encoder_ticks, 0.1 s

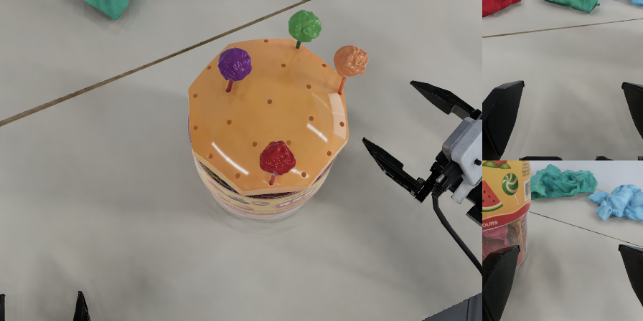R joints 0 -28 -13 -8 24 2 32, 316 -201 85, 90 42 -8, 43 -90 10, 76. L joints 8 28 20 -15 -25 14 -33, 286 221 51, 91 -36 -22, -37 -93 3, 76. Camera 151 51 824, 24 -11 -96, -40 -92 0
2049,1730,1903,1953,2318,2071,2414,76,2142,2361,2277,1873,1761,2206,1668,76

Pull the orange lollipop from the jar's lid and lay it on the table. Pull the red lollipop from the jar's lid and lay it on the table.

2072,1666,1848,1844,2420,2175,2441,71,2168,2398,2273,1705,1689,2302,1657,71
